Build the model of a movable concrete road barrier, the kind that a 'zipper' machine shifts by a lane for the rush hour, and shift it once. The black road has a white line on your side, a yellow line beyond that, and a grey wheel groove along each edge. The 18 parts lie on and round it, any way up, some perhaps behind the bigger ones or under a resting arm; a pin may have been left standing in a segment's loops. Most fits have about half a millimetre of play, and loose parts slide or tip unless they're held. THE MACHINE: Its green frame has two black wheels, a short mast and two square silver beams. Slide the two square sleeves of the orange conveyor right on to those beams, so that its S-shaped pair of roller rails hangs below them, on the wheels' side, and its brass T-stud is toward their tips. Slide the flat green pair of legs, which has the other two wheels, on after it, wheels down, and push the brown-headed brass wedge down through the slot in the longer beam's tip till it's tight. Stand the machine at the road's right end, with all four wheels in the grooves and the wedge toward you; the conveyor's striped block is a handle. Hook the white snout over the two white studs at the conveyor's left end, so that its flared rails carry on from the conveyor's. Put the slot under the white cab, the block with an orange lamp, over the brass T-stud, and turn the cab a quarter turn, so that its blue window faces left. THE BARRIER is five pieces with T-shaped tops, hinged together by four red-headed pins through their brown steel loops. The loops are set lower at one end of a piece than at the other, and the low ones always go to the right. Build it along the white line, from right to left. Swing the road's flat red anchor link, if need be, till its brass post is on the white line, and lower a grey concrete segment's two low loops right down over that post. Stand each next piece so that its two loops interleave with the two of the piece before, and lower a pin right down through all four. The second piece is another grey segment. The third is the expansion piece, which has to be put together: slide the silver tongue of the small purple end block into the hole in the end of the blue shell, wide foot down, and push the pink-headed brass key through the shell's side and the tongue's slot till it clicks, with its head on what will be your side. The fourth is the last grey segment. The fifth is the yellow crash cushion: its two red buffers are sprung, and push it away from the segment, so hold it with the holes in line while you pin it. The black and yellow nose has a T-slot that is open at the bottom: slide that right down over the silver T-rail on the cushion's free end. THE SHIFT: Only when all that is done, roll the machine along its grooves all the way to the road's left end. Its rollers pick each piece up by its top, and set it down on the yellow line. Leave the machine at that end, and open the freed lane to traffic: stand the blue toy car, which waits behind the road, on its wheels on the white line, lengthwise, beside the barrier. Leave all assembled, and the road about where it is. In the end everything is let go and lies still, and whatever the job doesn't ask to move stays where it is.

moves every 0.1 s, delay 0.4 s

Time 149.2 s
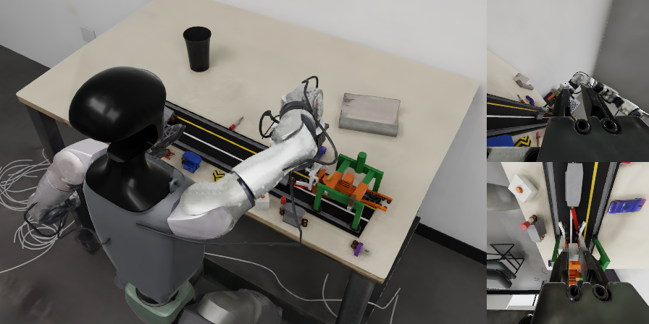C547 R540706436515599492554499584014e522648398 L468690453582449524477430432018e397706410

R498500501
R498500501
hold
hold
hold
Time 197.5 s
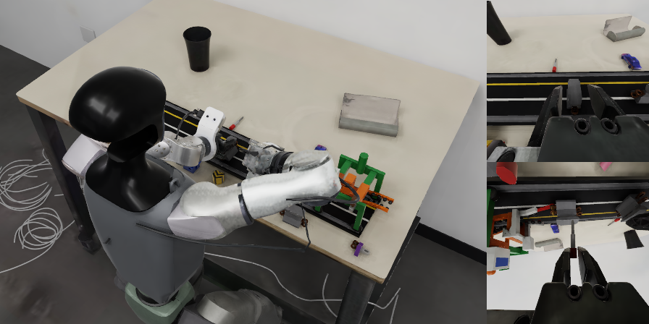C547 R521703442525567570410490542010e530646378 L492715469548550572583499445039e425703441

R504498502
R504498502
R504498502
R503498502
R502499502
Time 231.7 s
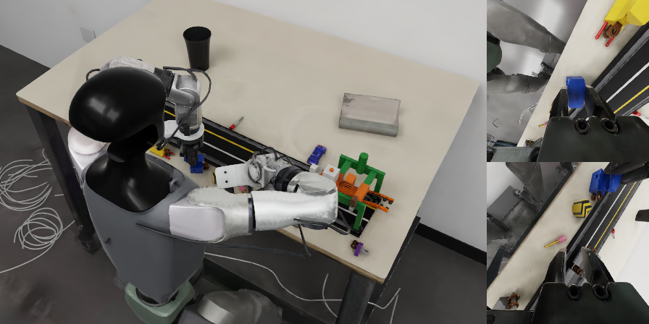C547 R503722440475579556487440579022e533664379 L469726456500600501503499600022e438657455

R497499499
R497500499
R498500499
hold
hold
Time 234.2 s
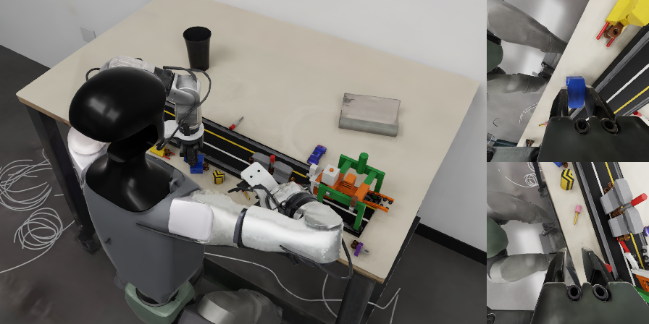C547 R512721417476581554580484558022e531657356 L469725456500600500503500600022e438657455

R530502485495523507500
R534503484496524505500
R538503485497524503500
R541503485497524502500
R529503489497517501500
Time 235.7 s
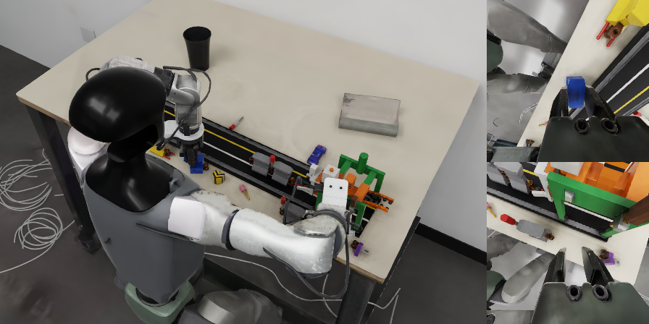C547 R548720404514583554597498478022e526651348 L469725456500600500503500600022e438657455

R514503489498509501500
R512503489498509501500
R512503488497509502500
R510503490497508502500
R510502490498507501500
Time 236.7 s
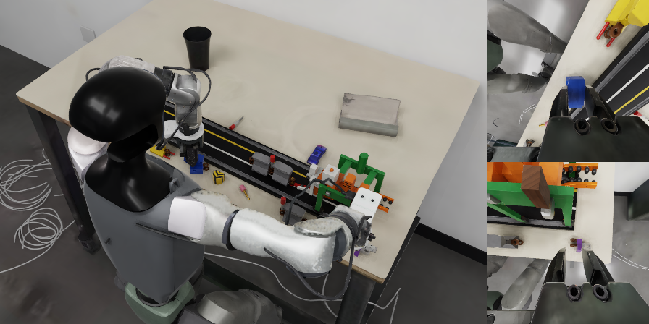C547 R560720397526585546588499453022e526652349 L469725456500600500503500600022e438657455

R502502496
R502502496
R502502496
R502502496
R501501498
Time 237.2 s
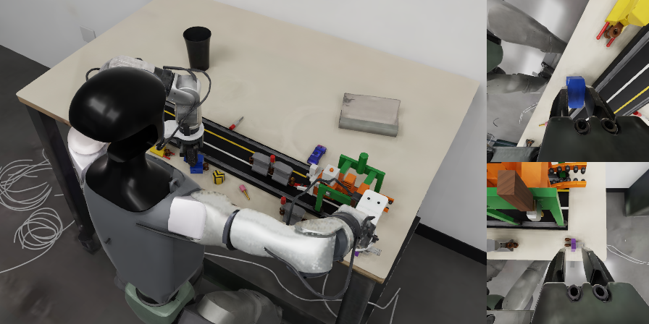C547 R562720395527586544586499449022e526652349 L469725456500600500503500600022e438657455

hold
hold
hold
hold
R500506501
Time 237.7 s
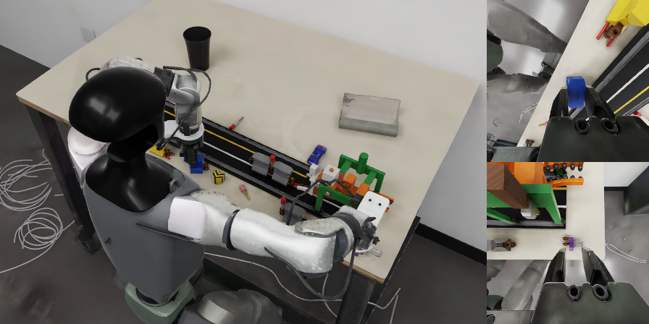C547 R562720394528586543585499448022e527652349 L469725456500600500503500600022e438657455

R500510502
R500512503
R501509501
R502509501
R502508501
R502508501
R502507500
R502505499
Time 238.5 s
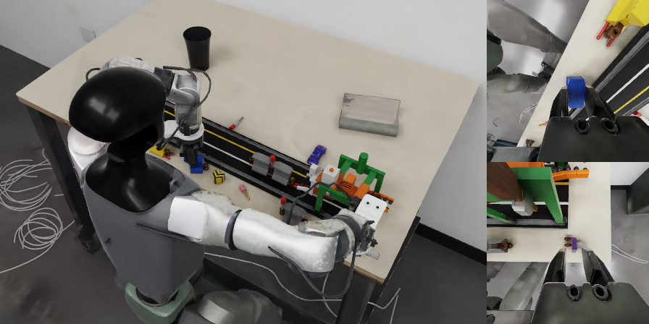C547 R562724396527586543586500448022e528654350 L469725456500600500503500600022e438657455

R501503499
hold
hold
R500501499500500500478
R500501499500500500478
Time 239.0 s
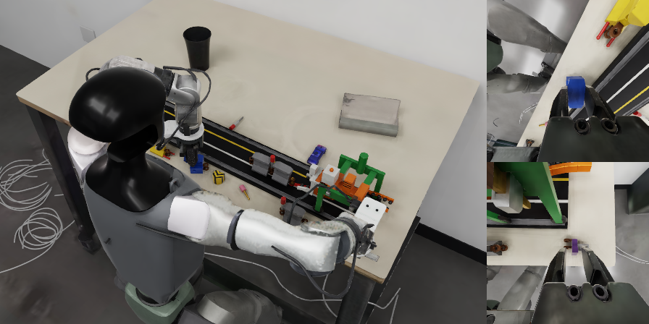C547 R562727396527586543585500448022e529656351 L469725456500600500503500600022e438657455

R500500499500500500490
R500500499500500500493
R500500499500500500493
R500500499499500500493
hold
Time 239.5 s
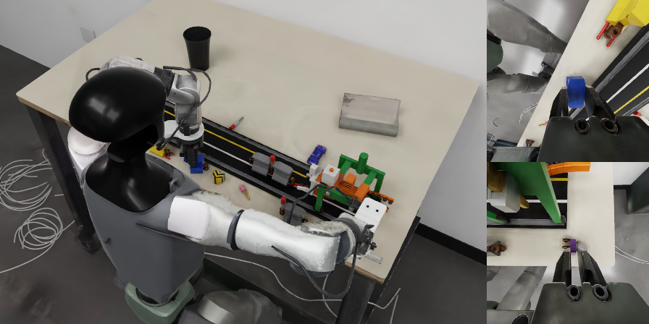C547 R562727396527586543585499448008e529656351 L469725456500600500503500600022e438657455

hold
hold
hold
R500488501502498498493 L500501500500501500514
R500477501505497497493 L500501500500501500512
R496476506511493492493 L500500499500501500510
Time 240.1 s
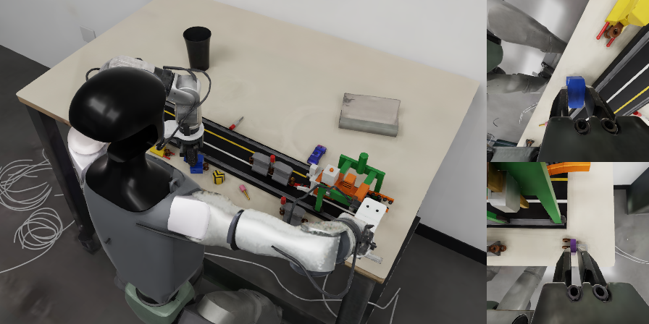C547 R562727396527586543585499448008e528655351 L469725456500600500503500600022e438657455

R493481513516490489493 L500500501
R486484518519488487493 L502486499500499499500
R481483518519488487493 L504471497499497498500
R475480520520488487493 L509472487494491494500
R470479521520488488493 L513482478489486490500
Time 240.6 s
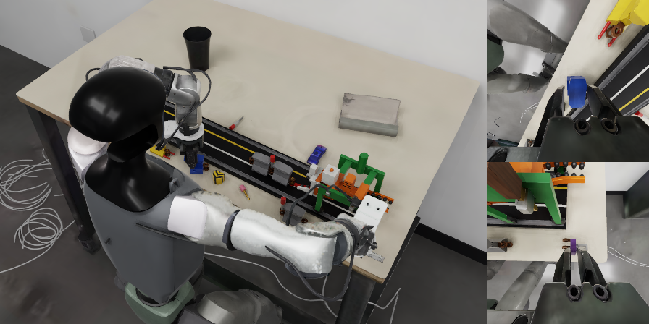C547 R561722396530581551588498452008e526652348 L469726455500600499504501600032e438656455

R466479523520488488493 L517490476488483488500
R465479523520488489493 L520491478489483487500
R473484518514491492493 L515494483491488491500
R471486519514492494493 L512494486491488492500
R468487520514492493493 L512494487491487492500
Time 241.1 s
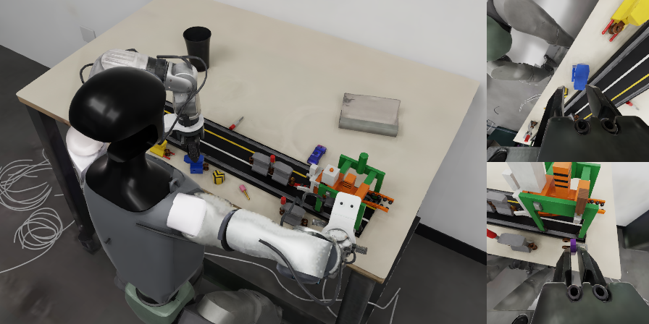C547 R551715403532559574594492466008e524651346 L473717452510599494491507599032e436652454

R469489518513492495493 L511495488492488493500
R468489519514492494493 L511495488491487493500
R467489521515492494493 L511495489490486493500
R468491520513492495493 L510495491491487493500
R469490521514492494493 L511495491490487494500
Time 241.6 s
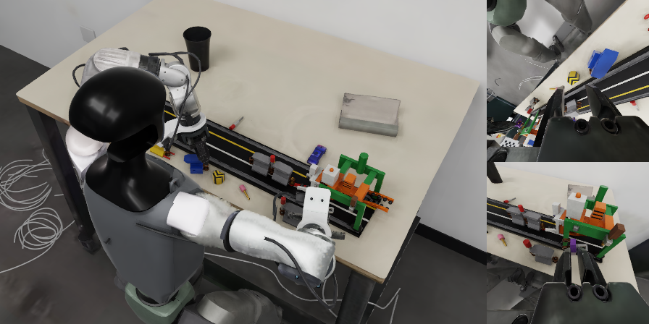C547 R540710411528539588596486475008e526655347 L480713446526596487475519595032e432652454

R467489524515491493493 L511495492490485494500
R470491522514492494493 L509495493490486495500
R473492522514493493493e501528507 L509495493489486494500
R471492526516492492493e500534510 L510495494488485494500
R476491523514493493493 L509496495490487495500
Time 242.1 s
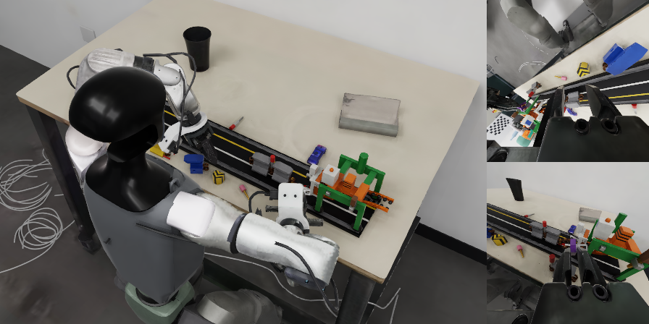C547 R528707420521518596597481482008e528664350 L485711444539591484460532586032e429652455

R478489525515493491493 L510494496488486495500
R477491527516492491493 L511493496486484495500
R474489532520490489493 L512492497483481494500
R479488530520491488493 L512492498483481494500
R487490519514494492493 L508494497488487496500
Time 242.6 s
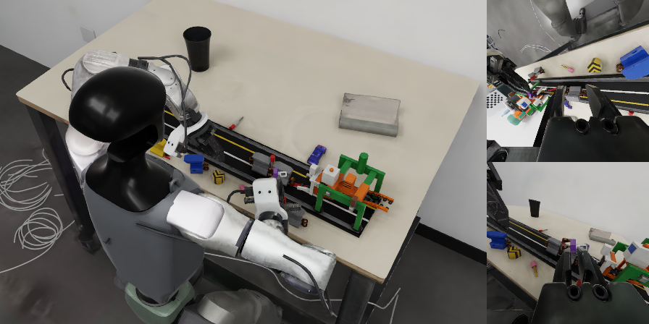C547 R518706430513499599595473487008e529677356 L488709443549585481448546572032e426654455

R493491508508496496493 L508494498487488496500
R497493502504498499493 L509494498485486496500
R495492501503498501493 L510494499481483495500
R495493501503498502493 L510493500480483495500
R495492501503498502493 L509494499479484496500
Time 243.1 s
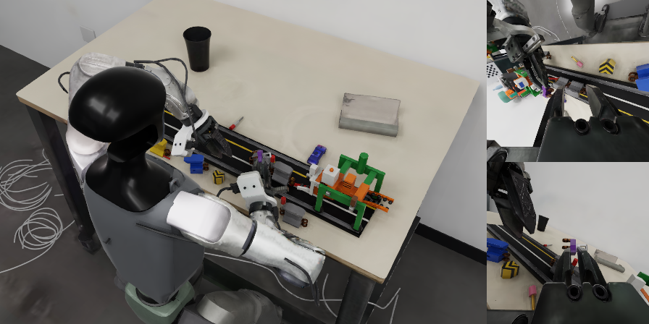C547 R511705440502479598592462490008e527687364 L492706443559578479437560549032e424655455

R496494501 L509493500479484496500
R497496501 L509494501479484497500
R498498500 L509494503478484497500
L509494502477485497500e497513501
L509494502477485497500e497514501
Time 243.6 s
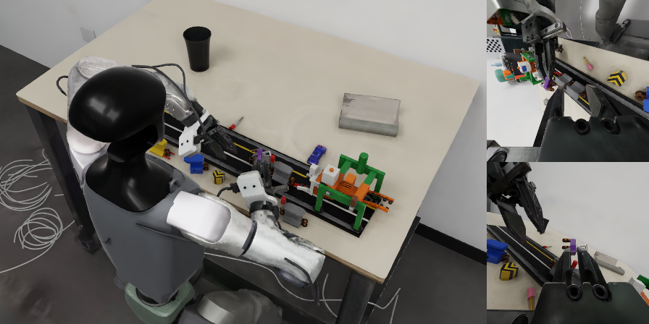C547 R510703441501476597592462490008e527687364 L495705443568569475432572515032e422658455

L508493502477486497500
L508493503478487497500
L507494502477488497500
L508494501476488497500
L508494500475489496500
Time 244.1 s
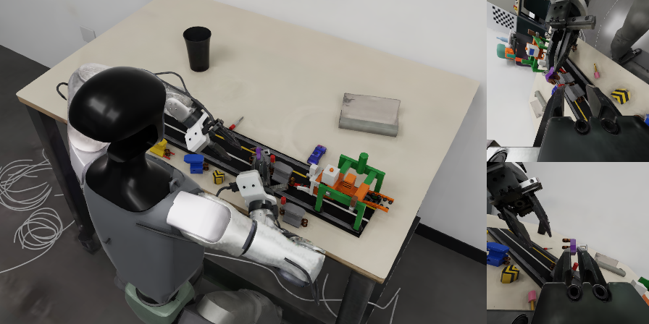C547 R510703441500476597592463490008e527687364 L498704444575559471434572478032e421663456

L507494500475489496500
L507494501475490497500
L507493501476490497500
L507494501475491497500
L506494501475491497500
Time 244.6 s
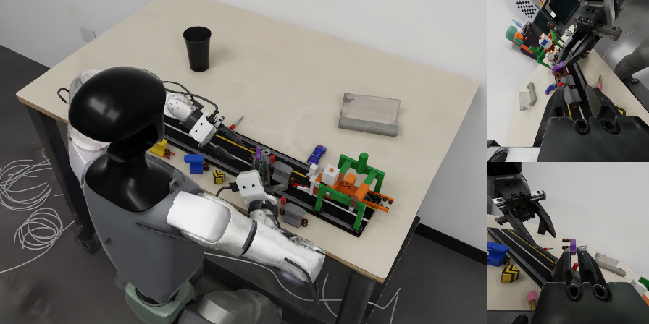C547 R510703441500476597592463490008e527687364 L500704445581548466442560445032e421667456

L506494501475492496500
L506494501475492496500
L505494500475492497500
L505493501474493497500
L505494501474493497500
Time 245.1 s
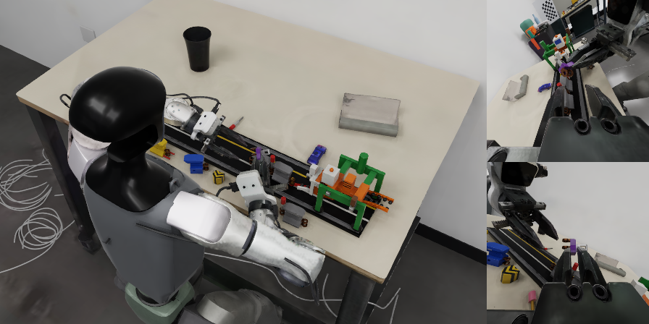C547 R510703441500476597592463490008e527687364 L502704445586535464452537421032e421672456

L505494501474493497500
L504494502483495497500
L502494501491498497500e498508498
L502495501497499498500
L501496500
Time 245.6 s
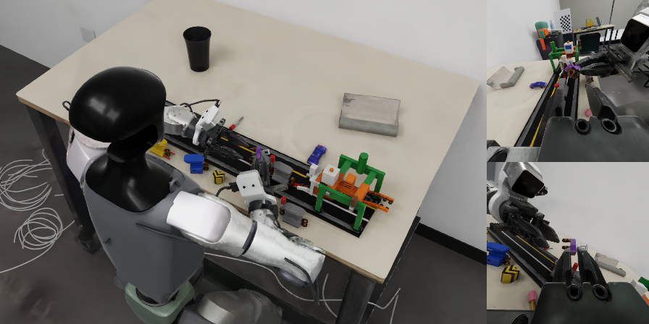C547 R510703441500476597592463490008e527687364 L503704446591520464462507408032e421677455

L501497499
L501497498
L501497499
hold
hold
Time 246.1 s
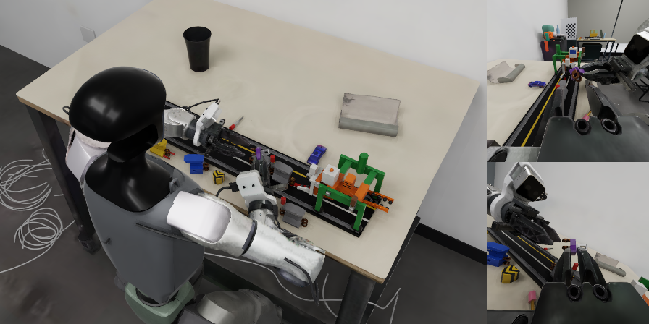C547 R510703441500476597592463490008e527687364 L504703447592516465464501407032e420679454

hold
hold
L500500499491499500500
L501500500483497499500
L502498500476496498500
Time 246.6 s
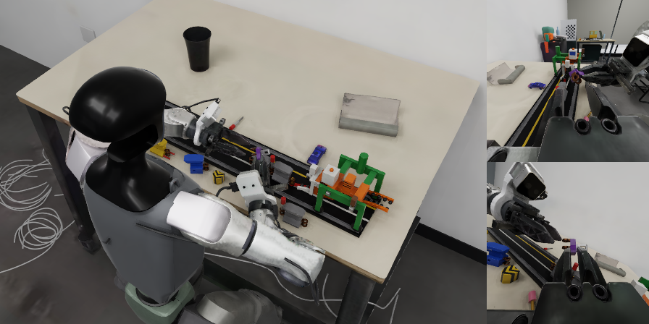C547 R510703441500476597592463490008e527687364 L504702446592515465464501407033e420680454

L503497502476495498500
L502496504476495499500
L501496503475496499500
L501495502475497499500
L501494499475497498500
L500495500483498499500
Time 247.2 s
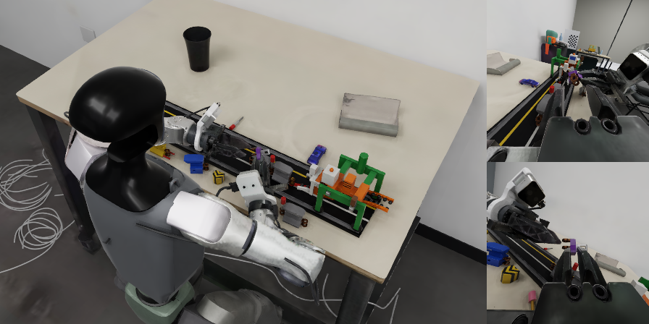C547 R510703441500476597592463490008e527687364 L505702446594504466468474409032e420683453

L500497500491499499500e497506497
Le498504498
hold
hold
hold
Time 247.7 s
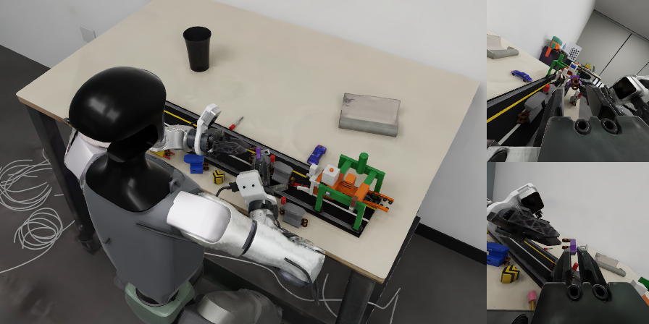C547 R510703441500476597592463490008e527687364 L505701446595494471472449419032e420686452

hold
L504500498
L508500497
L510500497500500500500
L509500498
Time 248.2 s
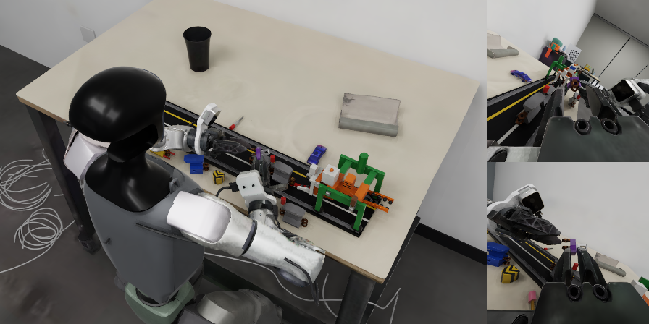C547 R510703441500476597592463490008e527687364 L505701446595493471472448420033e420687451

L508500499500499500500
L508500499e504509497
L508500499e504509496
L507498500
L504498501
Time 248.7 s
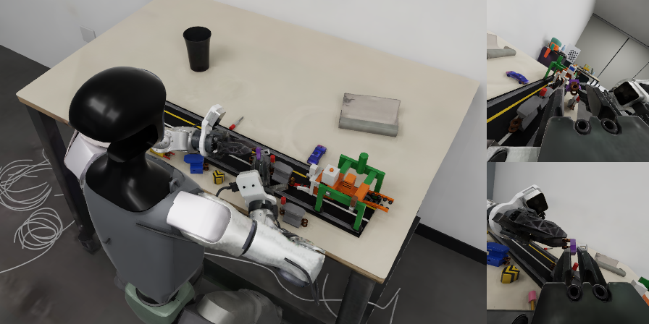C547 R510703441500476597592463490008e527687364 L508701444595492471471448420032e422688451

L502499501
hold
hold
L501499500500500499468
L501499501500500500468
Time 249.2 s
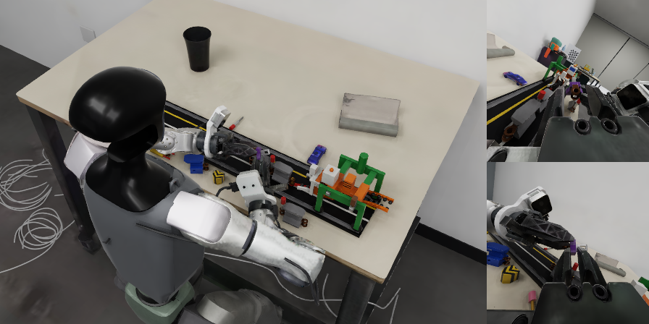C547 R510703441500476597592463490008e527687364 L510701444595492471471448420033e424690450

L500499501500500500481
L500499501500500500486
L500499501500500500486
L500499501500500500486
hold
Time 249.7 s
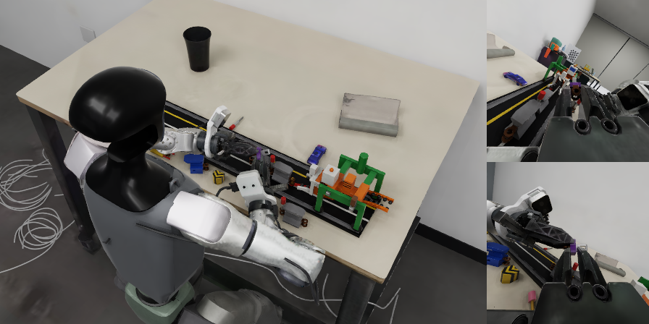C547 R510703441501476597592463490008e527687364 L511701444595492471471448420016e424690450

hold
hold
hold
R500500500500500500514
R500500500500500500512
R500500500500500500509
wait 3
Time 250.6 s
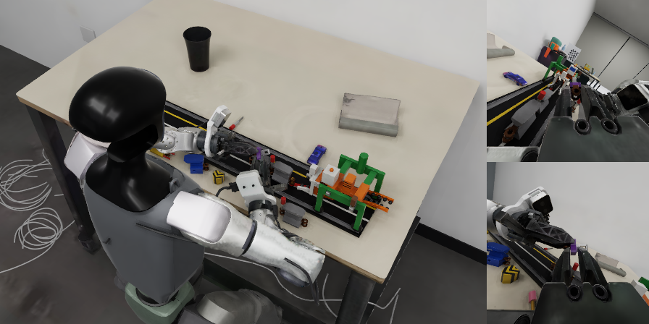C547 R510703441500476597592463491019e527687364 L511700444595493471471448419016e424690451

R501502492
R501504485
R500504479
R500504478
R499503485
R499501493
R488509493495498499518
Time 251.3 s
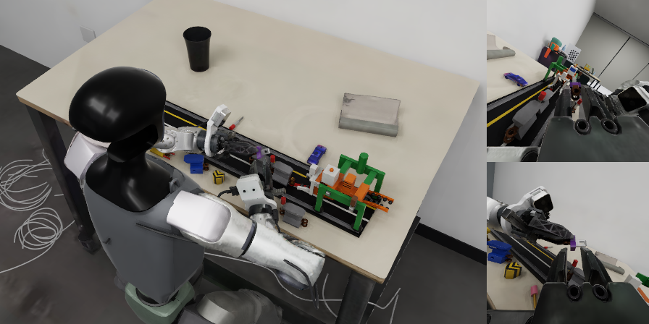C547 R510704437501476597593463490019e527687362 L511700444595493471471448419016e424690451

R477518488491497498518
R468525484488495497511 Le499505497
R476519489491496497500 Le498506497
R474518493492498499500
R469521496491499502500
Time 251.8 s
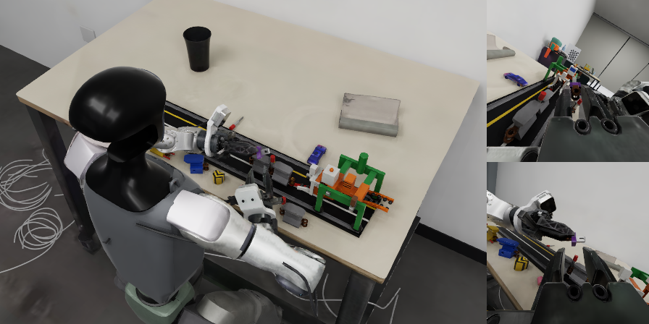C547 R507706432499479598593463493035e526687359 L511700444595493471471448419015e424690450

R462525496490500503500
R474518497492500502500
R478512508495496502500 L489501506504500501490
R478509520497493504500 L478501512509502503490
R473511529497492506500e487520520 L471500514512503504490
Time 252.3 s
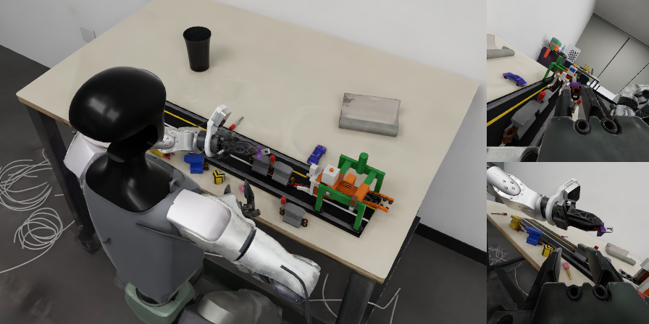C547 R494715429496491600593463500037e524691359 L511700444595492470471448420015e422691450

R477510532496488502500e492513523 L469499513514505504490
R483504536496484499500 L467499515516506504490
R490502528497486498500 L475499512513505503490
R489500524496486498500 L475500514514505503490
R487499523496484495500 L471501518515505504490
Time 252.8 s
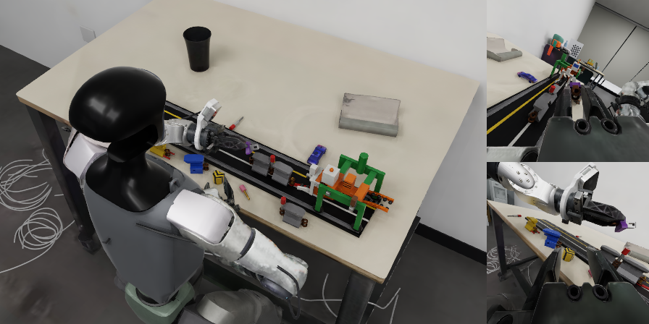C547 R483718438486494599594469511037e521696365 L502701450595501469472457414015e417686451

R490498518497487496500 L476500517513503503490
R491500515495487495500 L477500518514503503490
R489499516494485493500 L474501521516504504490
R487497518494482490500 L468502528520504506490
R487500516492482489500 L467502528521504506490
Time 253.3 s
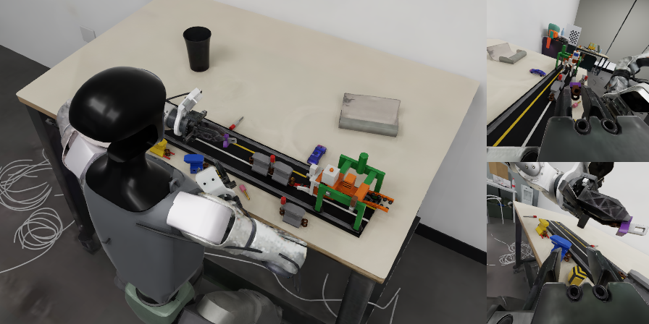C547 R478718450463500593586463534037e521695376 L490702456592514463468475409016e410680451

R490502512490483488500 L469503527521504506490
R490502510489483488500 L470503528521504506490
R495502506492490492500 L480502519514502504490
R496502505492491492500 L481501519513502504490
R497501505492491492500 L482500518513502504490
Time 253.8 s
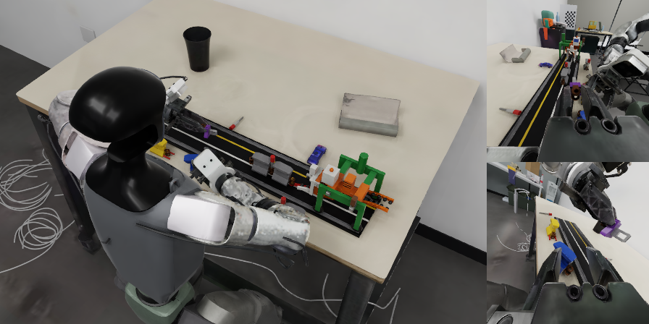C547 R473716456441515580568455558037e523689385 L478702465587531462461497408016e408675451

R497499506493491492500e499490512 L483500519513502504490
R499500504493493493500 L486501515512502504490
R500497505494495493500 L488500513510502503490
R501496506495495494500 L489500512509502503490
R500496505496496495500 L491500511507502502490
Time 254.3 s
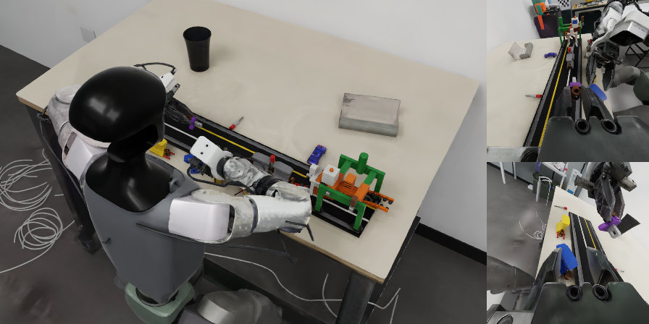C547 R470718457432533565550456574037e524683392 L470704473583544465455514412016e408674451

R500496505497497496500 L491500510506501502490
R501496505498498497500 L493499508505500502490
R500497504493495494500 L495499505503499501490
R500497504489492490500 L497499503
R501498504486491487500 L498499503
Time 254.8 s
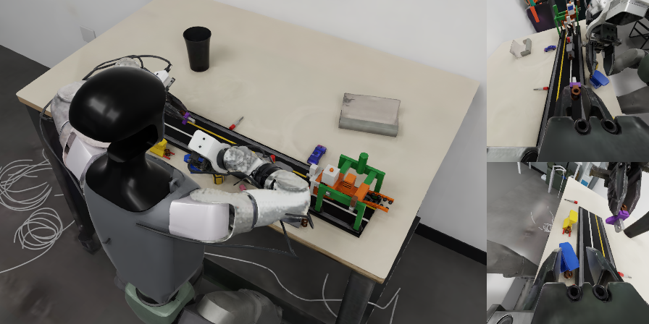C547 R470718458430544557539457581037e523679395 L466704477579552467450522416016e409673452

R503500502484492486500 L498499503
R504501501483493486500 L498499503
R505500501483493486500 L498499502
R505500500482494487500 L499499502
R506499500482495487500
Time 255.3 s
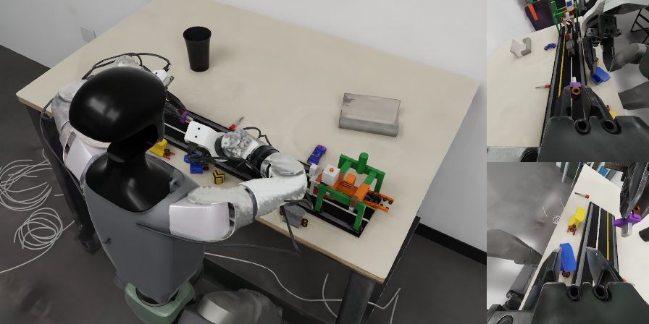C547 R469718458432561540522466591037e520674402 L466704477578553468450524417016e410673452

R506498499482496487500
R507497499482496486500
R506497501488498491500
R506497503495501496500
R507496504499503499500
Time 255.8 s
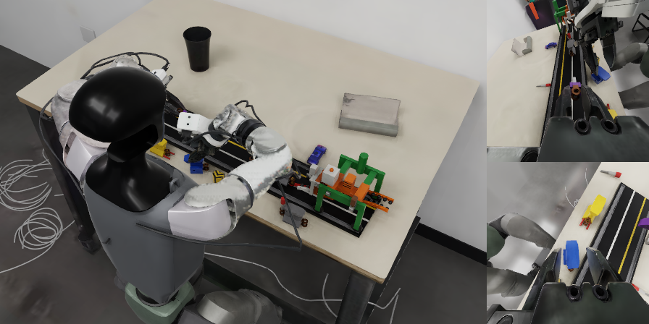C547 R469718456443581512505488599037e513667410 L465704478579554469451524416016e409673452

R503496504
R503496504
R503496504
R501496503
R501498502
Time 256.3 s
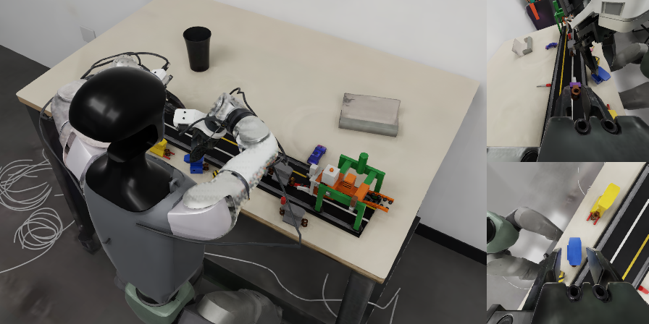C547 R470718455449586502502499600037e507665413 L465704478579553469451524416016e409673452

R501499502
hold
hold
hold
hold
